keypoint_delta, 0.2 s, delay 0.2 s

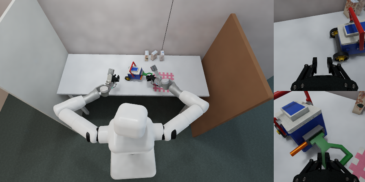R 109 1160 763, -51 56 66, 82 8 57, 8. L -173 1107 733, 26 43 86, 96 0 -29, 23. Camera 1245, 1 89 46, 100 -1 0

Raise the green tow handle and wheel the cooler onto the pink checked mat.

R500500500506501504494500496 L498499501503499498494499501
